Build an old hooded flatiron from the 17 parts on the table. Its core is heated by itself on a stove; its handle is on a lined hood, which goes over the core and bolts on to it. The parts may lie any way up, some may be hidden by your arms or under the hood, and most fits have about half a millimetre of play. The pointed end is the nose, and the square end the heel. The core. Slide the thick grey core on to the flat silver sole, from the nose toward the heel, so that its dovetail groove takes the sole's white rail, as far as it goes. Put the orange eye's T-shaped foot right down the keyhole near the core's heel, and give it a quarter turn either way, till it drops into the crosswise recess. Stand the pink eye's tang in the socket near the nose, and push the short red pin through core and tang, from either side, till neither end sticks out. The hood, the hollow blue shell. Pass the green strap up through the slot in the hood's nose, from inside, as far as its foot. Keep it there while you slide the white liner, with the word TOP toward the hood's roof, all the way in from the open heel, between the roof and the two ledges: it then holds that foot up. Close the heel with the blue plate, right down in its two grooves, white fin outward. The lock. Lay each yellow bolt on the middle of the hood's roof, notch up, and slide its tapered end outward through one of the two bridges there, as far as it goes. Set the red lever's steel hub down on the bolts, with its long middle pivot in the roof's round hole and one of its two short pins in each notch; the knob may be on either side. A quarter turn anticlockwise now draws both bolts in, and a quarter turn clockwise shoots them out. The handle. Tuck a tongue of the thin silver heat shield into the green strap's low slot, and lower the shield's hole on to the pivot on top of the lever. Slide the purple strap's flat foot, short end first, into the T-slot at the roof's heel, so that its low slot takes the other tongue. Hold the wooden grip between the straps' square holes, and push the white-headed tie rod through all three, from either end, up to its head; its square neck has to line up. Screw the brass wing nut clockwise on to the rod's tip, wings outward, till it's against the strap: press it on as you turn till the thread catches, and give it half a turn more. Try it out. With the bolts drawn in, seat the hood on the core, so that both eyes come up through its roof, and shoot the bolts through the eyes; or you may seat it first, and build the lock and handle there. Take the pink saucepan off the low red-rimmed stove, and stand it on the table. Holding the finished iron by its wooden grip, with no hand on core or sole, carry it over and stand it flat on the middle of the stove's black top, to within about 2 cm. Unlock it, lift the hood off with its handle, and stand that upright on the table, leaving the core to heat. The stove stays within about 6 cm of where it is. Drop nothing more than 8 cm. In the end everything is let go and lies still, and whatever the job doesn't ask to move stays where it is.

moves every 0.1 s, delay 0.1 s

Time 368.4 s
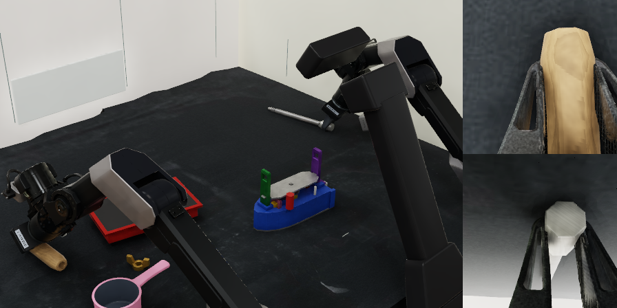C529 R563711661464590526442500419020 L400709528447570548567500574030

L500502499
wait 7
R501486497500499501490 L503484501
R501472494500498501490 L506467502501500500490
R501471492503494503490 L517460506502505503490
R498473494507491507490 L524456513504510507490
R501480491506490507490 L530456516504513509490
R503483490505491506490 L531461514504512509490
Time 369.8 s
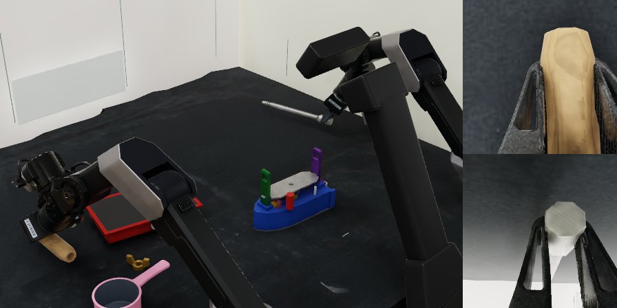C529 R561704656456587522454499411020 L409702530452571551575503566030

R502482490506491506490 L532464513504511508490
R501482489506491506490 L534466513504511507490
R502485494504495504490 L523470510505508506490
R502485494504494504490 L523471509505508506490
R501485491505491505490 L528473510504509507490
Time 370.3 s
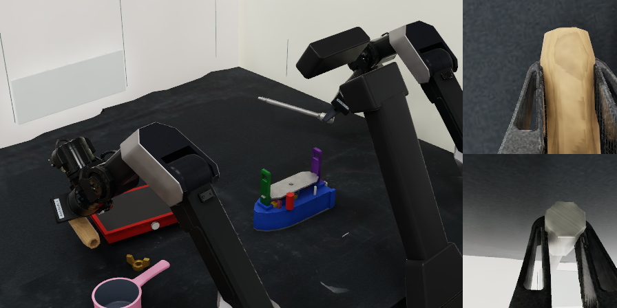C529 R561700651446582520467501406020 L422695534456567560584506554030

R502484489505491505490 L535472513504511508490
R502487493504495504490 L522474509504507507490
R502486494504495504490 L522475508504507506490
R501486491505492505490 L528476510503509507490
R501485490505491506490 L535475512504511507490
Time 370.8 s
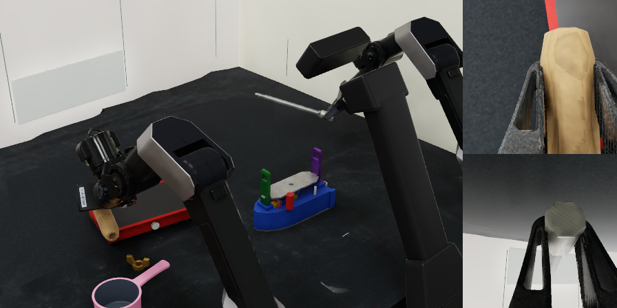C529 R560696646438577516481505402020 L436691538462564567591512540030

R502487493504494504490 L522476508505507506490
R502487494504494504490 L522476508504507506490
R501486491505492505490 L528477510504509507490
R501485489505491506490 L535475512505512507490
R502488493504494504490 L522478507504507505490
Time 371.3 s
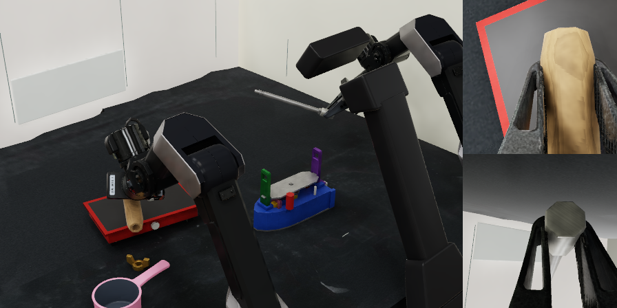C529 R559692641430571510496510401020 L451687542470561574595518524030

R502488494504494504490 L521478507504506505490
R501487491505492505490 L527478509504509507490
R501486489505491505490 L535477511505511506490
R501488493504494504490 L522478507505507505490
R501489493503495504490 L521478507505507505490
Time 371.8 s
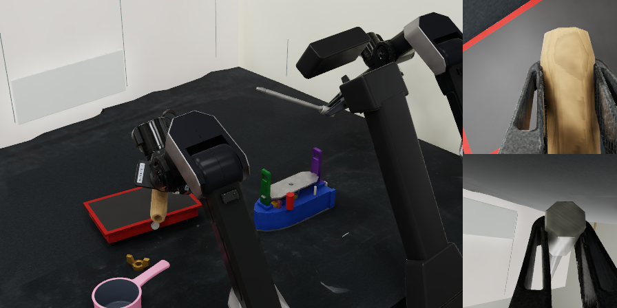C529 R558688635424565503510516402020 L466684546479558578597524508030

R501488490504492505490 L526478509504508506490
R502487488504491505490 L534477512505511506490
R502489492503495503490 L522480507505507504490
R502489492503494504490 L521481506504506504490
R501487490505491505490 L526480509504508505490
